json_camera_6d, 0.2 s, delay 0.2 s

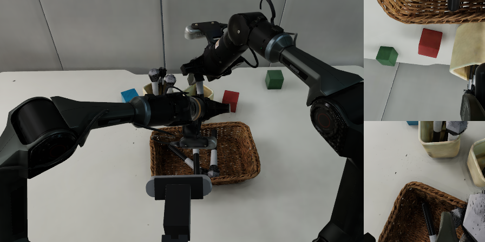R 48 -110 854, -37 33 87, 86 -22 46, 49. L 51 -31 873, 28 -4 96, -96 1 28, 17. Camera 834, 0 -66 -75
{"right": {"position": [0.048, -0.110, 0.854], "rotation": [-0.343, -0.916, 0.206, 0.862, -0.220, 0.457], "gripper": 0.049}, "left": {"position": [0.051, -0.031, 0.873], "rotation": [0.021, 0.999, 0.037, -0.960, 0.010, 0.279], "gripper": 0.017}}

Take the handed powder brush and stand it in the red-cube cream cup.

{"right": {"position": [0.046, -0.107, 0.854], "rotation": [-0.346, -0.915, 0.206, 0.861, -0.222, 0.457], "gripper": 0.000}, "left": {"position": [0.052, -0.030, 0.874], "rotation": [0.015, 0.999, 0.037, -0.960, 0.004, 0.281], "gripper": 0.000}}
